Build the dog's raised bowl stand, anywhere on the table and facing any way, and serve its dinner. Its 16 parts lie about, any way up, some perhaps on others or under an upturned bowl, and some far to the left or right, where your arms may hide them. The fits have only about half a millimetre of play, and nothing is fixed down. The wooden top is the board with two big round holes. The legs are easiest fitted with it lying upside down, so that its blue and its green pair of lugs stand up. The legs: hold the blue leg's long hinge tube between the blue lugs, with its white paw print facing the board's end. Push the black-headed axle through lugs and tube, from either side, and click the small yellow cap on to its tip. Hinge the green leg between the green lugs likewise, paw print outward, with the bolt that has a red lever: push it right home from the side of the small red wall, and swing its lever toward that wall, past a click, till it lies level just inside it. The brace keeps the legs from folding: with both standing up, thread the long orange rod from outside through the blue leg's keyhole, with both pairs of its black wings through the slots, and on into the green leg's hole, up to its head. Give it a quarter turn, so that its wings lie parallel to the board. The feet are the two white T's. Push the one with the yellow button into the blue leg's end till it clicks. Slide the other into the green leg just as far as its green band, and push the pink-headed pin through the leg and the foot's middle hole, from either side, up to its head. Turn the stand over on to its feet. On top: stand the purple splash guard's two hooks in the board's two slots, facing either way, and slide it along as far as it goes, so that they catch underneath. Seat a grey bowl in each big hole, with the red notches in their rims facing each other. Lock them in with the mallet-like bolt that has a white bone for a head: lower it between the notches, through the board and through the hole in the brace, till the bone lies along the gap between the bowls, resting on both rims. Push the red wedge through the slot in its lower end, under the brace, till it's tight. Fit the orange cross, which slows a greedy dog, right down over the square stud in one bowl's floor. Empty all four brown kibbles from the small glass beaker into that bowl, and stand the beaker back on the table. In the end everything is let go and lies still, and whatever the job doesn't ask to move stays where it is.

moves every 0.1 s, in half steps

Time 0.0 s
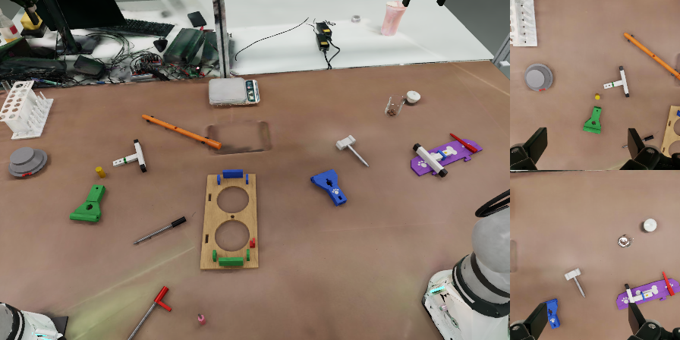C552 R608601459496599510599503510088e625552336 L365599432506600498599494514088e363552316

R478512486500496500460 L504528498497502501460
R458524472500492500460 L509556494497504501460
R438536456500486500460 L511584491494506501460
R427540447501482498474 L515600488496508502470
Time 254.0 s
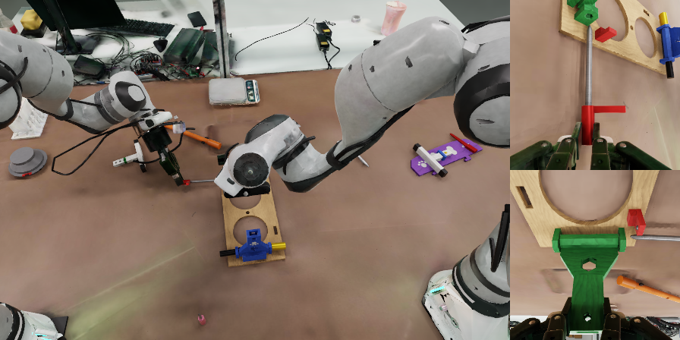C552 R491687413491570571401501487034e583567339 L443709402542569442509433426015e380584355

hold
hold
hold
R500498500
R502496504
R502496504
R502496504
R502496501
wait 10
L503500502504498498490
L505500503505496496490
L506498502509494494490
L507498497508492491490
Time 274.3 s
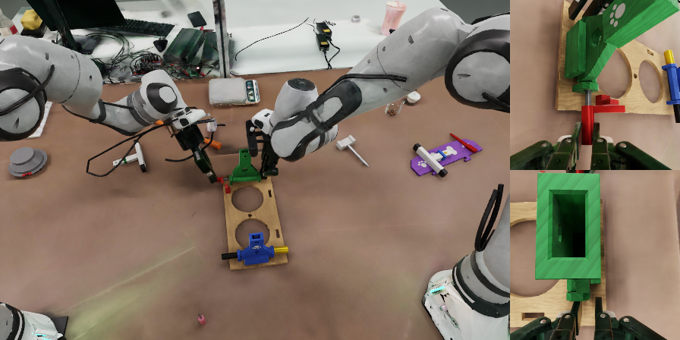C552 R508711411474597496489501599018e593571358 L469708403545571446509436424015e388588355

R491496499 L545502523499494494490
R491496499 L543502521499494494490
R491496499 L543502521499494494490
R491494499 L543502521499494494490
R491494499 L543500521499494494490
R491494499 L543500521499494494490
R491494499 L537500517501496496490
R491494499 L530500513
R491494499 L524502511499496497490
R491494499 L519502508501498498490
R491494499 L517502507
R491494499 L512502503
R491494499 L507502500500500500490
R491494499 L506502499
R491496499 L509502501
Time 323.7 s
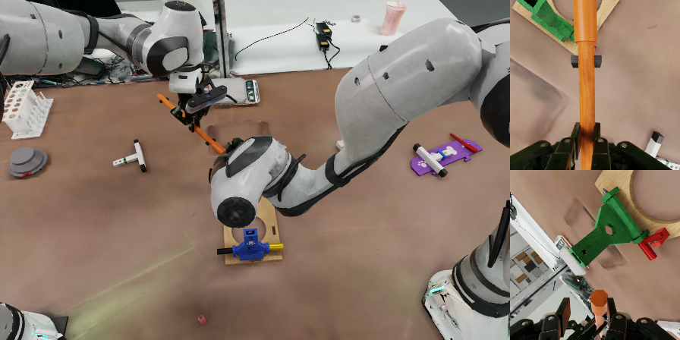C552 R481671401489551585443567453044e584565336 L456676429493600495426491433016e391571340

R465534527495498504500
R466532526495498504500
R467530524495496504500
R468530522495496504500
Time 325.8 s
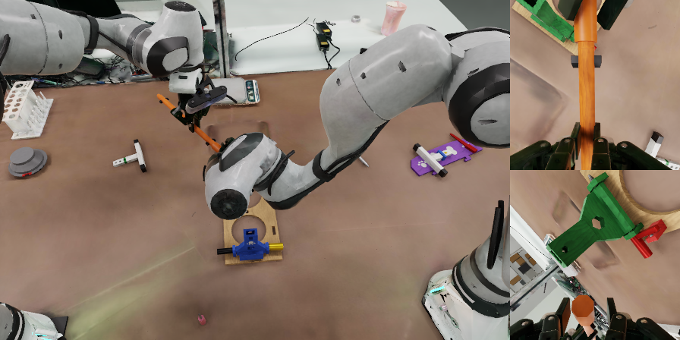C552 R476677407487553584443565450044e580570341 L456676429493600495426491433016e391571340

R507494497
R507494497
R507494500
R508494498
R508496498
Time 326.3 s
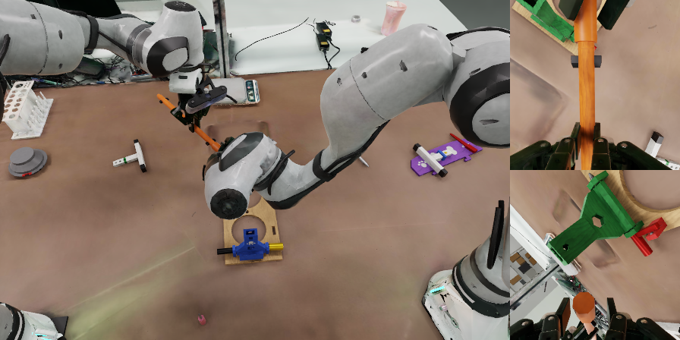C552 R476676407487553584442565450044e580569341 L456676429493600495426491433016e391571340

R508500498
R508502498
R507502500
R504500501
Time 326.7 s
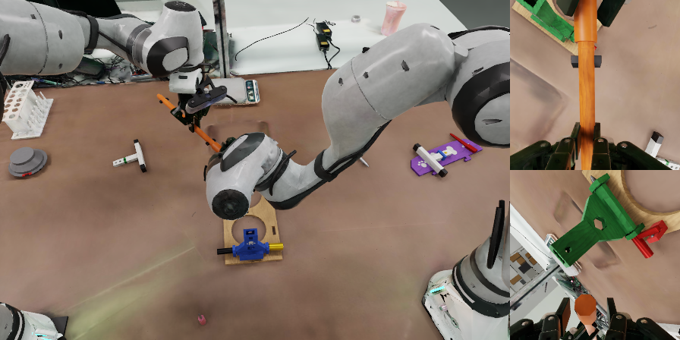C552 R477676406487553584443565450044e581569341 L456676429493600495426491433016e391571340

hold
hold
hold
hold
R498500499502500501460
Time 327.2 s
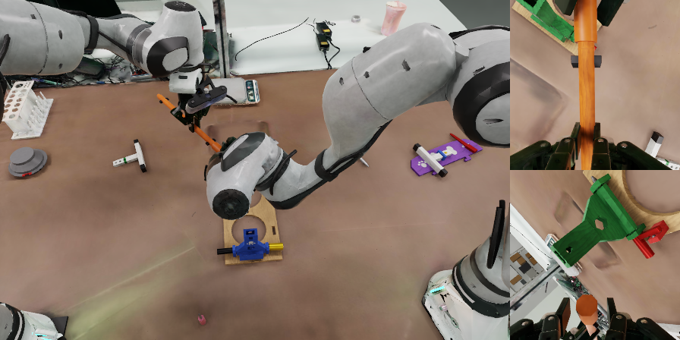C552 R477676406487553584443565450044e581569340 L456676429493600495426491433016e391571340

R498500499502500501460
R500500500500500500460
R500500500500500500472
R498500499500500500478
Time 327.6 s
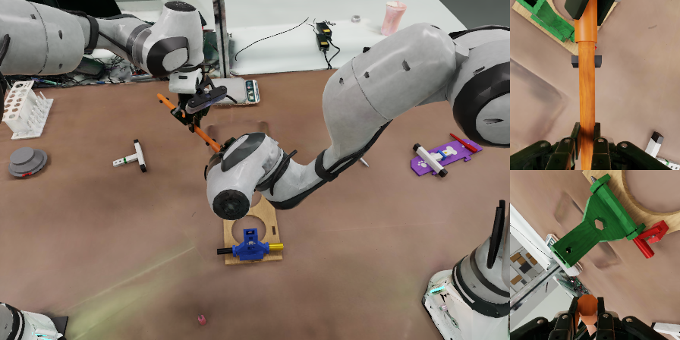C552 R477676406487552584442565451022e581569340 L456676429493600495426491433016e391571340

R498500499500500500478
R498500499500500500478
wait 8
L500500500500500500523
L500500500500500500523
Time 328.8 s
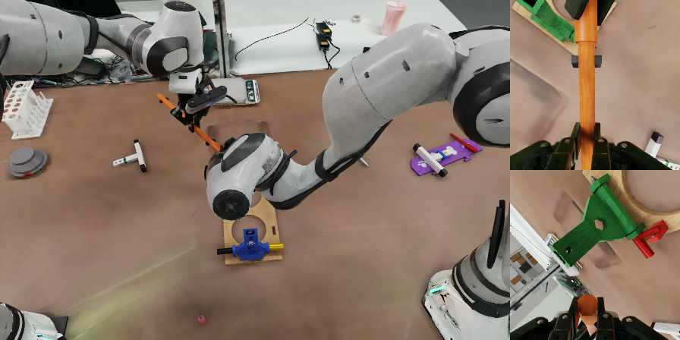C552 R477676406487552584442565451022e581569340 L456676429493600495426491433021e391571340

L500500500500500500523
L500500500500500500514
hold
hold
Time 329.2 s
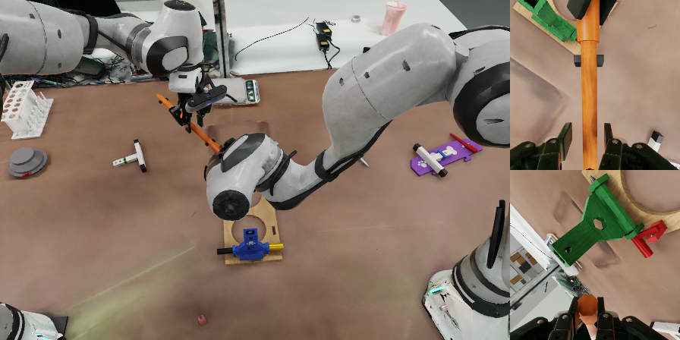C552 R477676406487552584442565450022e581569340 L456675429493600496426492433039e391571340

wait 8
R504486479
R508472455
R497468428498502506490 L502482504
R488468406495506511490 L504464505
R483472395493508514490 L504446505
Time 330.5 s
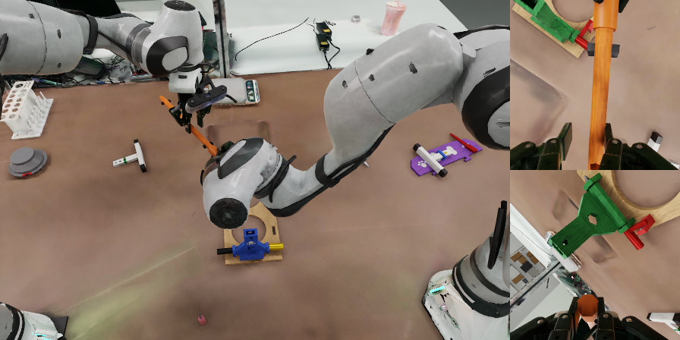C552 R474672399486551585439563451022e581568338 L456675428493600495426491433039e391570339

R482488385489508517490 L513430494502498501500
R485504382486506517490 L522418485506496502500
R489514382485508519490 L531414475508494503500
R501512419490508512490 L522436474505496503500
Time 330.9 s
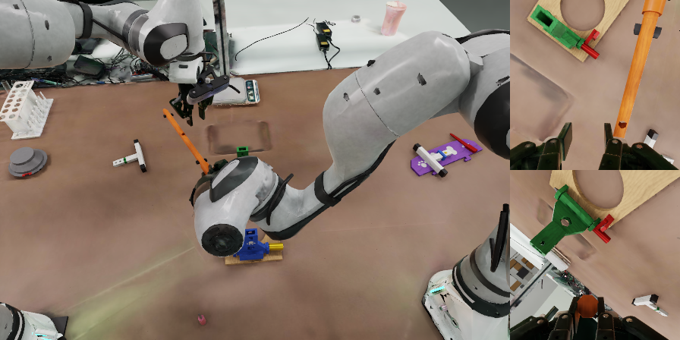C552 R470672385482554583434555450023e580567334 L458666427494600497427494432039e390568337

R511512426490510512490 L525460454506494506461
R516512422487510516490 L528484439509492508461
R520514408487512520490 L534498424511490509462
R521508425490510515490 L523500436511494509478
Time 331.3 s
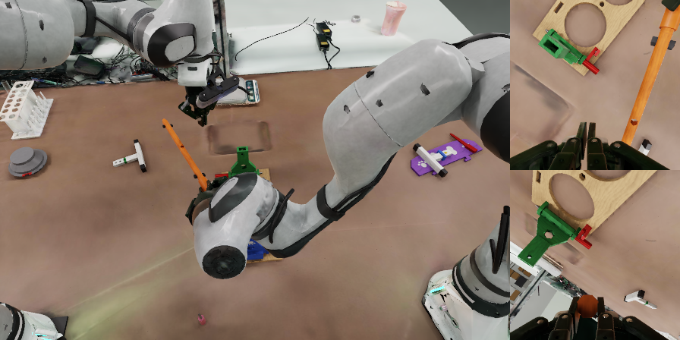C552 R469675372480556581427546450023e579567331 L465662418493600499429494429003e391564332

R524506420490510515490 L522502438515494510495
R526504417489510517490 L521504439517492511500
R528504406487512520490 L525506433519490510500
R528500425490510515490 L519504446516492508500
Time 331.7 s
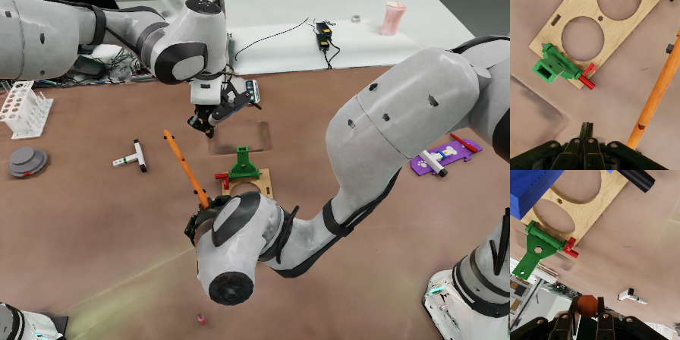C552 R470676362477557579422537450023e579566329 L470664410490599503432495427001e392562327

R529500421489510517490 L520506444518492509500
R531502417488512518490 L521506442519492508500
R532504408486514522490 L528510437521490509500
R530502426489512517490 L521506449519492508500
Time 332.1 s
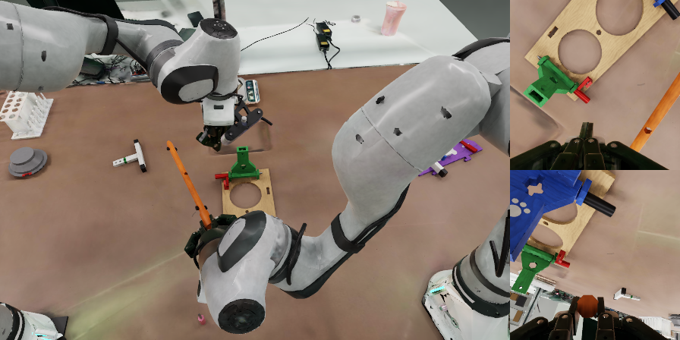C552 R472678349474559577416525452023e580565325 L476667398487599509436498423001e394560322

R529502423490510519490 L524506446519492508500
R530502419488512521490 L525508447522492507500
R532504408486514524490 L531510439522490507500
R529500428489510517490 L524506453518494505500
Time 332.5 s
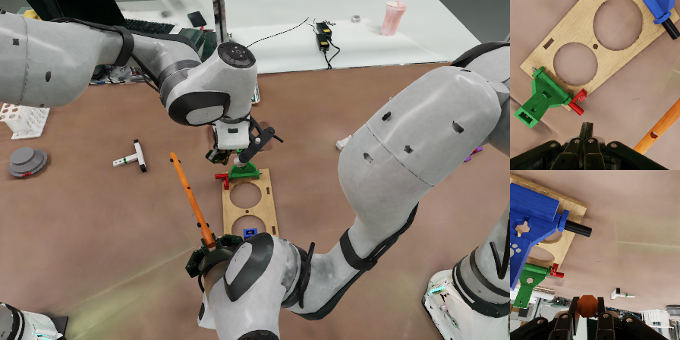C552 R473680337470560575412512455023e580564322 L481670389483598514440501420001e396559319

R531500424489510517490 L526506450518494505500
R530500422488512518490 L526506450520492506500
R532502411486514524490 L531510442522490507500
R530498429491512518490 L525506454517494507500
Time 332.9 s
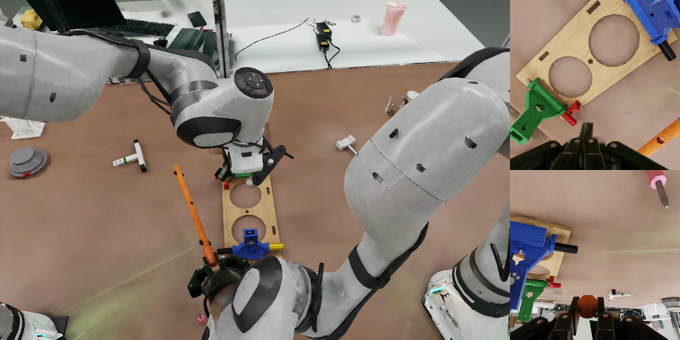C552 R475681326466560573409500458022e580564319 L486672379481596520444506418001e398559316

R531500424490512519490 L528510451517494507500
R531502420488512521490 L528514451519492508500
R532506411485514523490 L532520444521490509500
R530504429489510517490 L529516457516492508500
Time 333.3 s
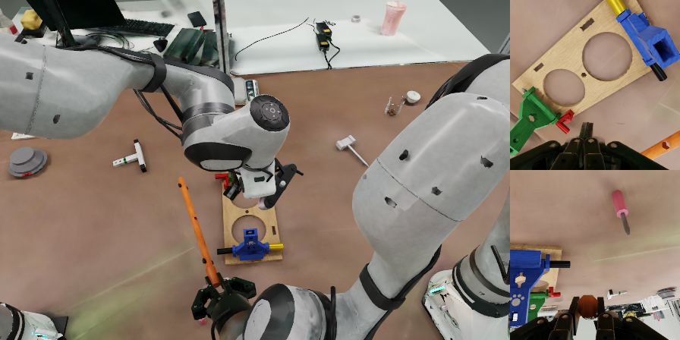C552 R477682314462559571409487462022e580564316 L490674369478594525447510416001e401560314

R530506426489512517490 L533522454514494507500
R530510422488512518490 L534526455514494507500
R531514410486514522490 L538530450516492508500
R529514428488512514490 L533524464514494507500
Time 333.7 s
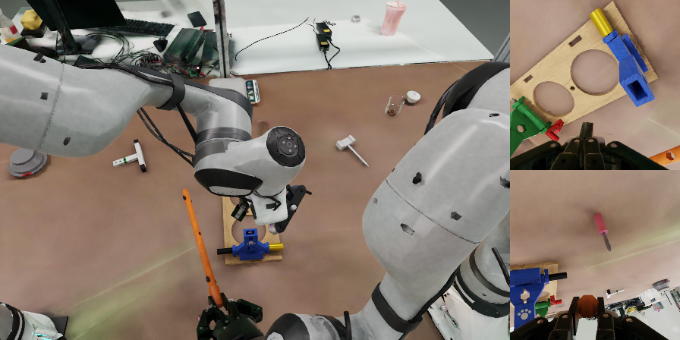C552 R480682303457558569410474466022e580564312 L493679360476593528449512415001e405561312

R529518423488512514490 L529528474513496506500
R529522421487512516490 L523530487509498504500
R529526409485514519490 L519536493509498504500
R524524424488512514490 L517528499508498503500
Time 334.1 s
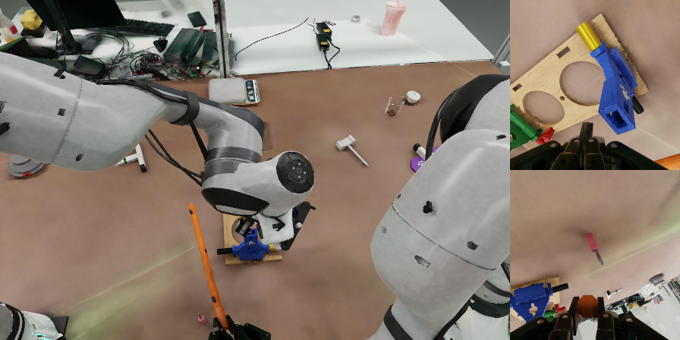C552 R483683293454556568412463471022e579565308 L495684354474592529451513414001e408563312

R523524422488512514490 L518516505508500503500
R519522417487512516490 L519506510508500503500
R520524405485514519490 L519498515509500501500
R516520422487512513490 L521494516507500500500
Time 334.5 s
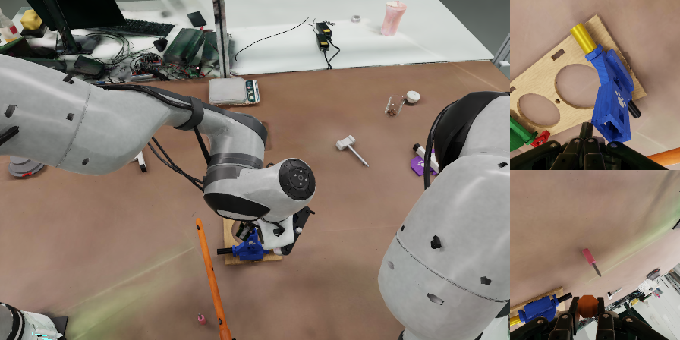C552 R486684282450555567415452476022e577567304 L495686354473592529451513414001e409564312

R518522418488510511490 L519494515507500500500
R522524416487512513490 L517496511506500502500
R527526408487512516490 L511500509
R524524424491512511490 L504502505
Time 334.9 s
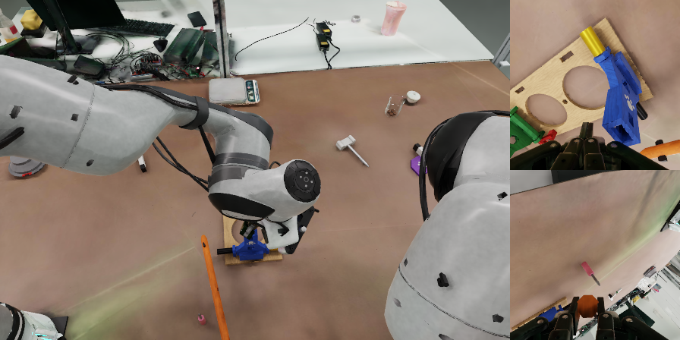C552 R489686271447553566420443481022e574570299 L497685355473591532451515414001e411565313

R530526422491510511490 L499502504
R536526421489512509490 L498500503
R544526416488512511490 L495498504
R537522433490512508490 L496496502
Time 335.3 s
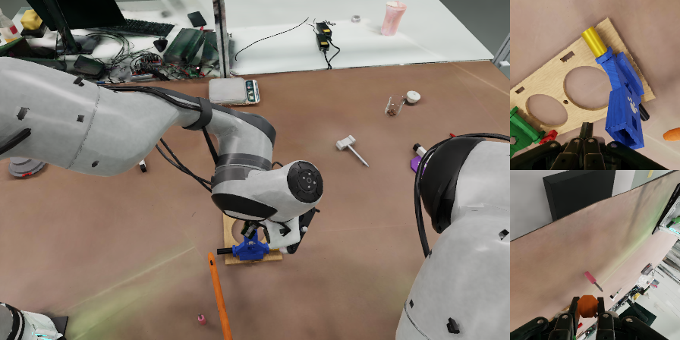C552 R493687262444551565424436485022e573572295 L497686355472591532451515414001e412566313

R550532447491512506490 L496496499
R557540461491512506490 L497496498
R562544471491512506490 L497496498
R561544476492512504490 L497496498
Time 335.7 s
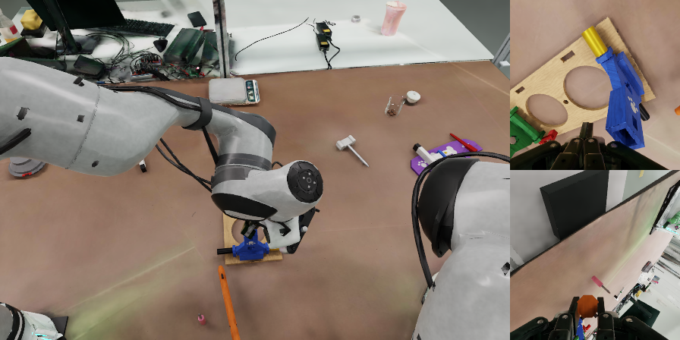C552 R499691254442550565429430490022e572575290 L497686355472591532451515414001e412566313

R550534485494510501490 L497496498
R536532500497508498490 L497496498
R526530512498506496490 L497496498
R520530520499506494490 L497496498
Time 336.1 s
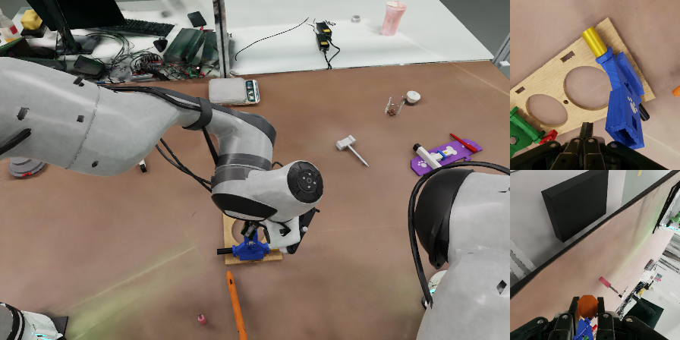C552 R503694253442549565431428493022e571577288 L497686355472591532451515414001e412566313

R517530521499506494490 L496496499
R514532519499504494490 L496498499
R512532518498504496490 L497498498
R511532517 L497500498
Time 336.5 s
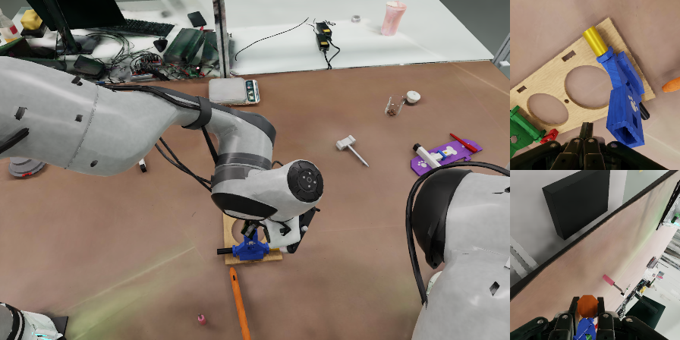C552 R504696255443549566431428493022e570577288 L497685355472591532451516414001e411566313

R510532514 L497502498
R508528510 L497502498
R507524504 L497502498
R506520502
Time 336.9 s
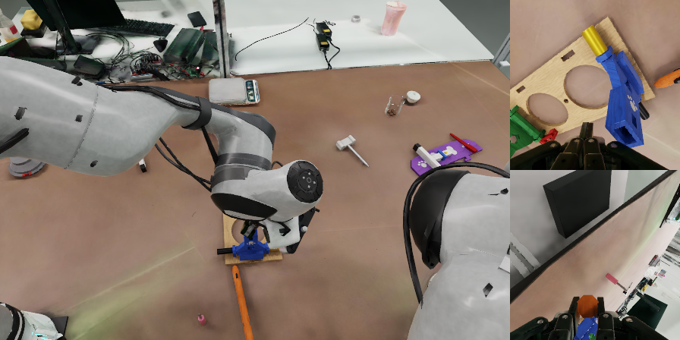C552 R504698257444549567431428494022e570578288 L497686355472590532451516414001e411566313

R506518499
R506516499
R503512499
R502510497
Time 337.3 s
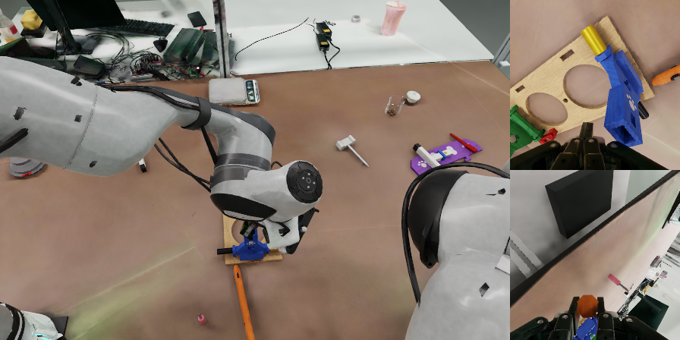C552 R505699257444550567430429494022e569578289 L497685355472590532451516414001e411565313

R502508497
R502506497
R502504497
hold
hold
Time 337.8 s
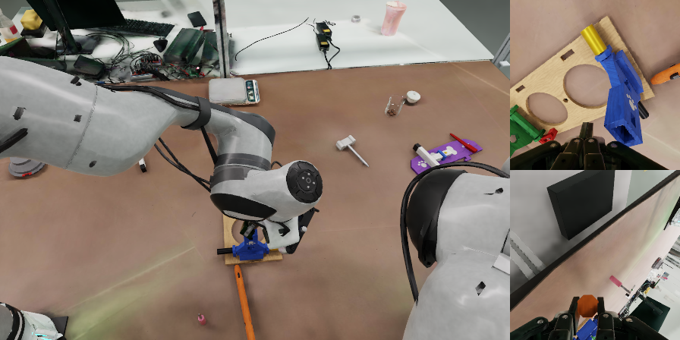C552 R505700257444550566430429494022e569578289 L497685355472590532451516414001e411565313

hold
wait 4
R499498504506504499490 L501502496
R500498507510506499490 L501502491
R498496511516510498490 L501502488
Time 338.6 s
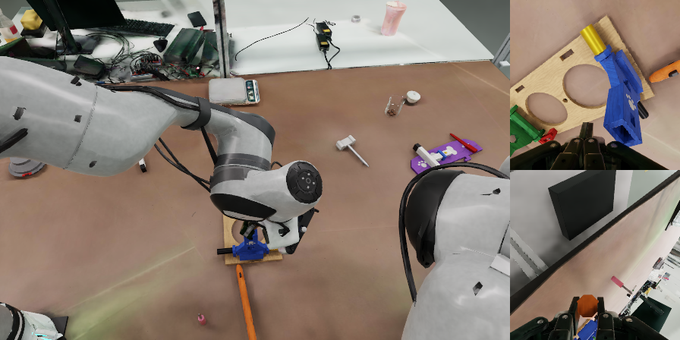C552 R505700257445550566429429495022e569579289 L497686355472590532451515414001e411565313

R498496513518514498490 L501502484
R498492511521516497490 L502500487
R499492509522516495490 L501500488
R502490508523518494490 L501498491
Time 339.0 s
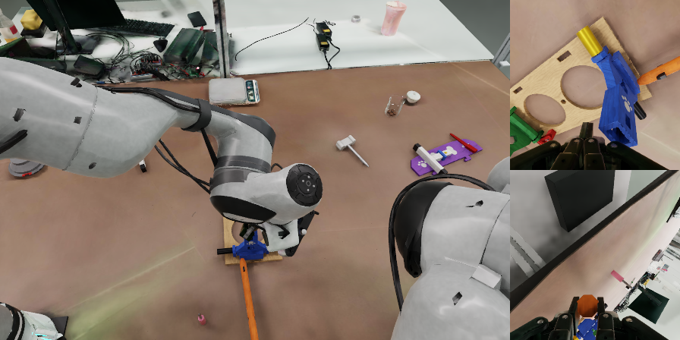C552 R504701259447546571430429494022e566583287 L497686354472590532450515415001e411565312

R503488509524518492490 L502498494
R504486508522514493490 L502498494
R506486506519512493490 L502498494
R507484507514510493490 L502500494
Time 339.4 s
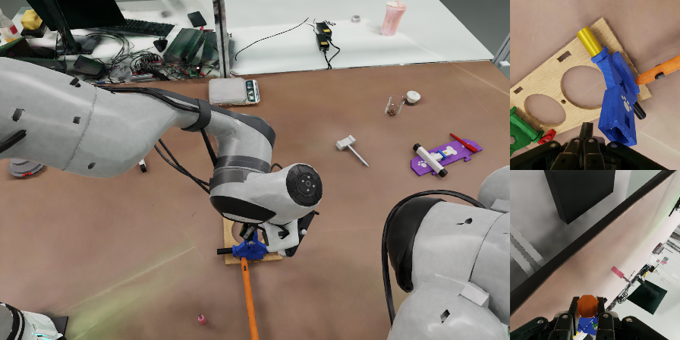C552 R504702259450543575429429494022e565587285 L497686354472590532450515415001e411565312

R507482507514508493490 L502500494
R507480507512508493490 L501500496
R507480507512508493490
R506482506511506495490
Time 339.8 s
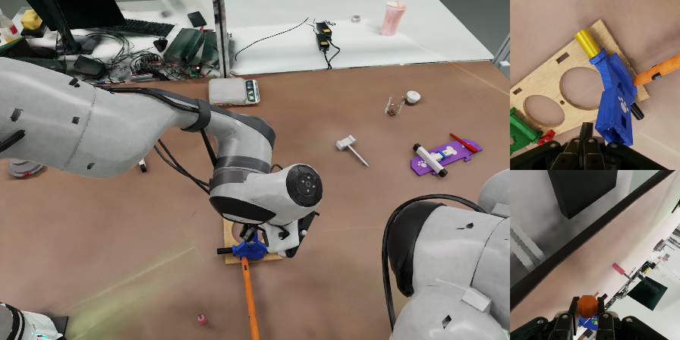C552 R505701260453542578428431493022e565587283 L497686353472591532450515415001e411565312

R504486505508504496490
R502492504
R499496504
R498498503
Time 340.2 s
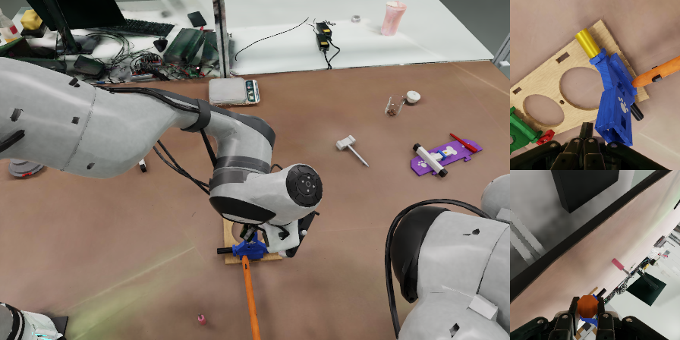C552 R505700260455540580427432492022e565587282 L497686353472591532451515414001e411565312

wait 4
R499500502502502501490
R499498504505504503490
R499498504509506504490
R501500503511508505490
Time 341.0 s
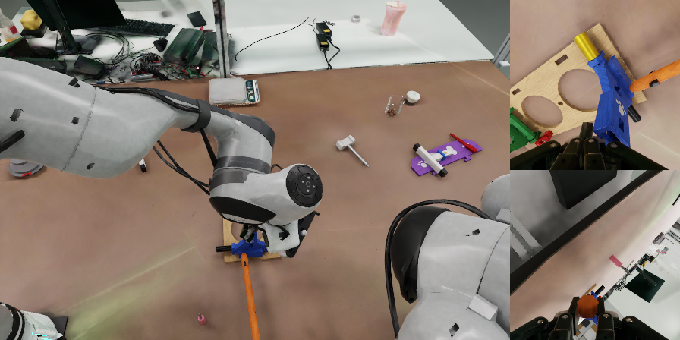C552 R505698261455538581427432492022e565588282 L497686353472591532451515414001e411565312

R503506499511510505490
R502510497511510505490
R503514495508508503490
R502516489
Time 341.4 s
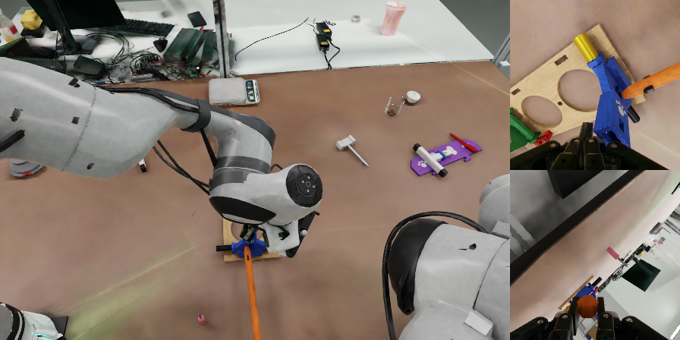C552 R504698263458532585428431490022e565591279 L497686353472591532451515414001e411565312

R503516488
R503512488
R505510489
R504510491
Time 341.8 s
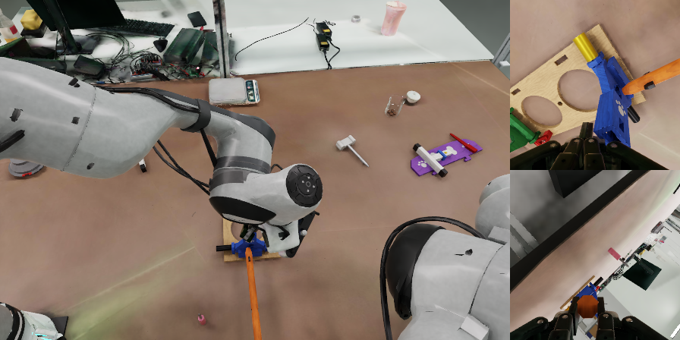C552 R505699262459532585428431491022e564592278 L497686353472591532451515414001e411565312

R504508493
R502506497
hold
hold
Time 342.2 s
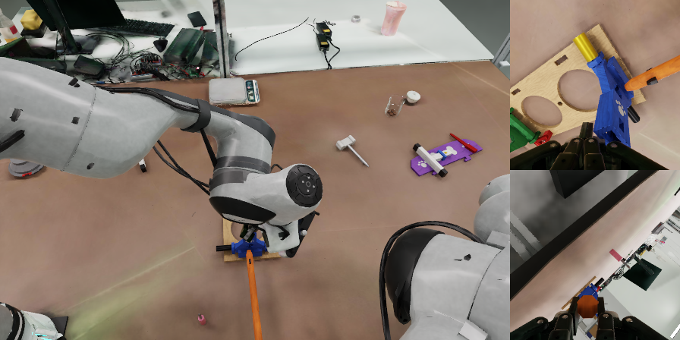C552 R505700261459532585428431491022e564593277 L497686353472591532451515414001e411565312

hold
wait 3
R497498505
R493496507502504501490
R489496509
